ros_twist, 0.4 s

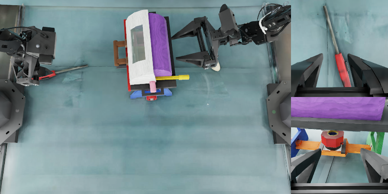R 187 -96 86, -18 98 -10, 98 18 1, 61. L 127 281 92, 8 -31 -95, -100 0 -8, 38. Camera -155 2 783, 26 0 -97, 1 -100 0

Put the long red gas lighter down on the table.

right_twist: {linear: {x: 0.000, y: 0.000, z: 0.000}, angular: {x: 0.00, y: 0.00, z: 0.00}}
right_gripper: {position: 0.060}
left_twist: {linear: {x: -0.015, y: 0.093, z: -0.017}, angular: {x: -0.02, y: 0.00, z: 0.29}}
left_gripper: {position: 0.040}
